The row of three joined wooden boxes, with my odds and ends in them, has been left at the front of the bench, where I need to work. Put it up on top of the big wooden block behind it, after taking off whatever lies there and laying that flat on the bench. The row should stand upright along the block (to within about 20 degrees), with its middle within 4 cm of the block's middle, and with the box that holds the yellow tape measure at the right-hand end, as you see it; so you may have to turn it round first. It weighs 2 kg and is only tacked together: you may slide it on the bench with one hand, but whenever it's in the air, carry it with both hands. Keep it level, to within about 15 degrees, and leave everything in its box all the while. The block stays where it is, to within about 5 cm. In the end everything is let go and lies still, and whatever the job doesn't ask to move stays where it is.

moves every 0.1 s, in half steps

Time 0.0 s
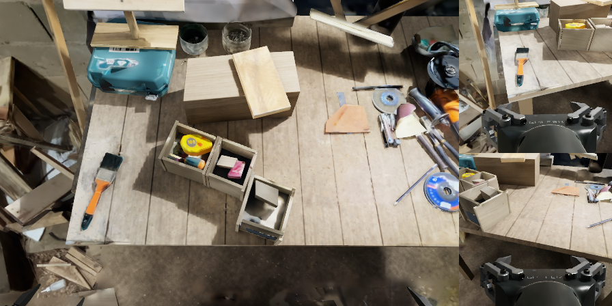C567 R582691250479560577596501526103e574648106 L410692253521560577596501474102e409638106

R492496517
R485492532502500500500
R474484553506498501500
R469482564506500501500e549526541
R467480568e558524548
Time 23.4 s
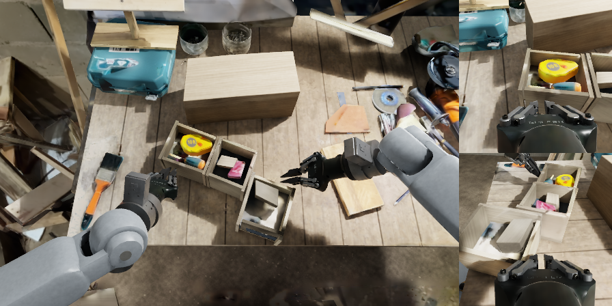C567 R532699315429570506508500600011e614609235 L464699324516570569598499478013e375632223

R493500475500504500500 L504498518500502502500
R493498471500506500500e527506469 L502500516500506500500
R490498463498506500500e526508467 L502496518502506500500
R483498460498506502500 L498496516502506502500
R483500456498504500500 L500496516502506502500e497478510
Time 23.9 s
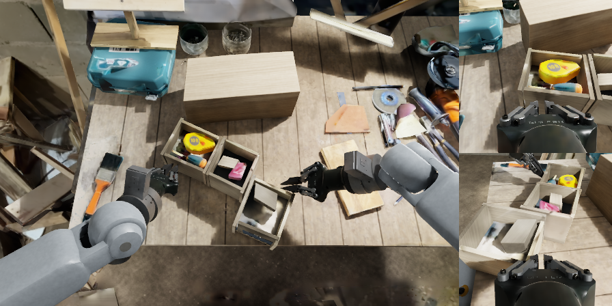C567 R532699311430571511515499599009e619609229 L465699327519571568596500473012e375630225

R481500454498504500500 L500496516502506500500e497474510
R481500454498504502500 L500496516502506500500
R481500454496504502500 L500496516502506500500
R481502456496504500500 L502496516500508500500
R479502456496504500500 L504496516500508502500
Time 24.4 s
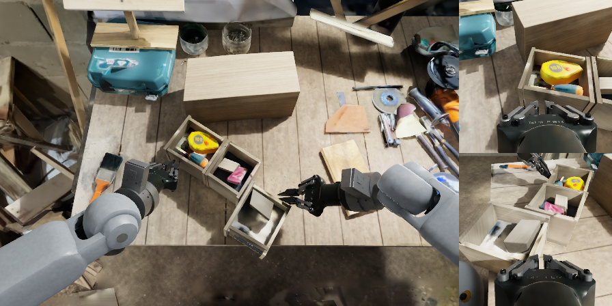C567 R529699303432571516522498598009e624608222 L466699329524571567594499466012e375626227

R477504454496506502500 L504496516502506502500e502478514
R477504452496506502500e517512470 L506496515502506500500e502476516
R478504448496504500500 L506496515502508500500
R474504451496504500500 L506496517502508500500
R473502453496504502500 L510496517500508500500
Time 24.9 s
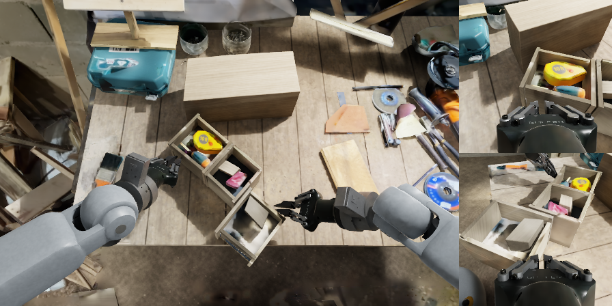C567 R526699296433571522529498596008e628610216 L467700332529570565592499460012e375622229

R469502453496504502500 L514496519500508500500
R469500455498506502500 L516494520502508500500e511480523
R467498457498506502500 L519496522502510500500e513476525
R467498455496506502500 L519496522502510500500
R465498460496506502500 L521494524502510500500
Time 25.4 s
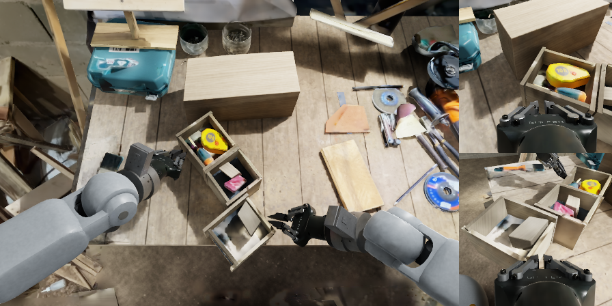C567 R521700290435571527537498593008e629611212 L471700336534570563588499453012e378619233

R464498462496506502500 L525496523500510500500
R464496464498506502500 L527494525500510500500
R464496466498506502500 L527496525502510500500e521478530
R462496470498508504500 L529496523502510500500e523474530
R463498472498508504500 L529494523502510500500
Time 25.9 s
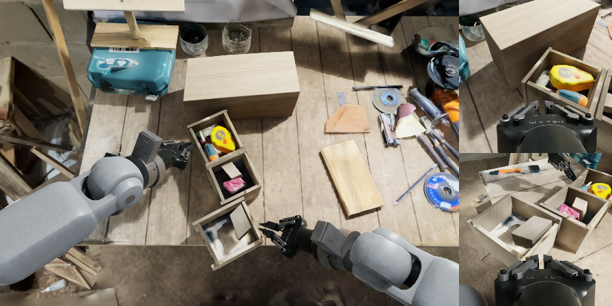C567 R516700286438571534546498589008e630612211 L477700342539570560584500445011e383616239

R461498472496506502500 L530494521500510500500
R459496472496506502500 L530496521500510500500
R459496476498506502500 L532496521502512500500
R459496476498506502500 L532498517502512500500e525482525
R459496478498506502500 L532498515500510500500e527478527
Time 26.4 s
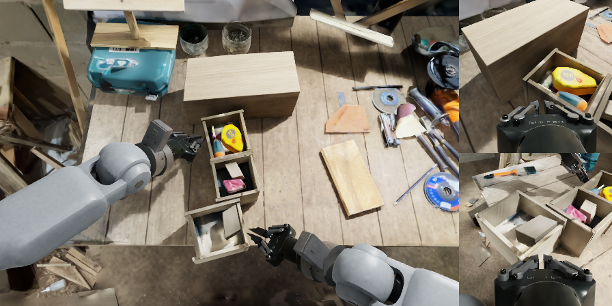C567 R509700283441571539554499584008e628616213 L483699346544570556578500438011e388614244

R458496481498506502500 L534496514500510500500
R458496483498506502500 L536496514500510500500
R458494485498508502500 L536496512500510500500
R458496487500508502500 L535496510500512500500
R458496487500506502500e479504532 L535498508500512500500
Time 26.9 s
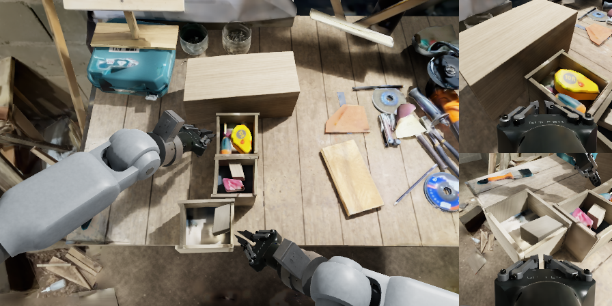C567 R502700282446571544562499579009e624620218 L491699349549571551573500431011e394612249

R458496489498506502500e478502537 L535498508500510500500
R459494493498506502500 L537498506502510498500e529484521
R459492494500508502500 L539498504502512498500e528482519
R459494496500508502500 L536498502500512500500
R457494497500508504500 L540498500500512500500
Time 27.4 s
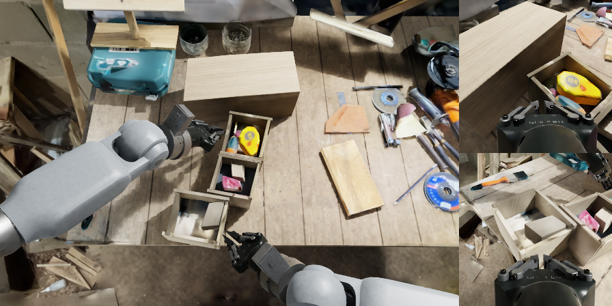C567 R495700282450571549569498573009e618623226 L498699351553570548566500425011e401610253

R458494501500508504500e468506536 L544498497500512500500
R460496502498508502500e466502540 L546498495500512498500
R462494506500508502500 L545498493500512498500
R465494510500508502500 L543498491500514498500
R465494512500508502500 L543498489500514500500
